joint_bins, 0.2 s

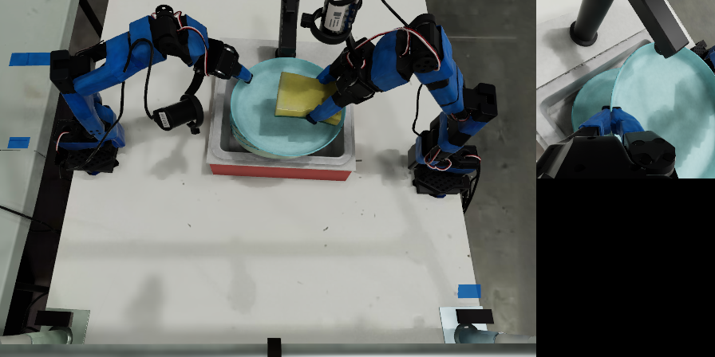R joints 8 -3 -44 98 93, 9 -75 229, 5 64 -77, 100 -7 0, 43. L joints -15 4 -23 70 -43, 70 33 173, 16 -61 -77, -55 -71 45, 3. Camera -279 -17 669, 34 1 -94, 7 -100 1

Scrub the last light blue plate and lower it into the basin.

128 129 127 128 128 92 128 131 125 129 127 0
